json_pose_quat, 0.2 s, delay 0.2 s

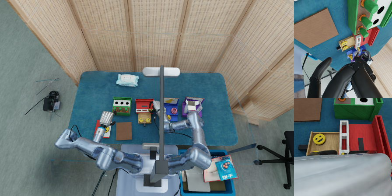R 443 23 78, -4 76 -65, 100 5 0, 21, tips -7 99 111, -24 116 139, -25 80 84, -39 82 69, -57 80 62. L 320 280 167, 21 -67 -71, 91 -13 39, 47, tips 30 89 122, 57 126 143, 46 80 85, 53 84 62, 67 80 48. Camera -134 30 1366, 47 1 -88, 3 -100 0
{"right": {"position": [0.443, 0.023, 0.078], "rotation": [0.306, -0.627, -0.656, -0.289], "gripper": 0.021, "thumb": [-0.007, 0.099, 0.111], "index": [-0.024, 0.116, 0.139], "middle": [-0.025, 0.080, 0.084], "ring": [-0.039, 0.082, 0.069], "little": [-0.057, 0.080, 0.062]}, "left": {"position": [0.320, 0.280, 0.167], "rotation": [0.358, 0.740, 0.556, -0.125], "gripper": 0.047, "thumb": [0.030, 0.089, 0.122], "index": [0.057, 0.126, 0.143], "middle": [0.046, 0.080, 0.085], "ring": [0.053, 0.084, 0.062], "little": [0.067, 0.080, 0.048]}}

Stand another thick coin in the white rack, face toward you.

{"right": {"position": [0.433, 0.033, 0.101], "rotation": [0.265, -0.570, -0.736, -0.253], "gripper": 0.028, "thumb": [-0.006, 0.099, 0.110]}, "left": {"position": [0.372, 0.278, 0.155], "rotation": [0.349, 0.647, 0.648, -0.198], "thumb": [0.030, 0.089, 0.121], "index": [0.057, 0.125, 0.143]}}
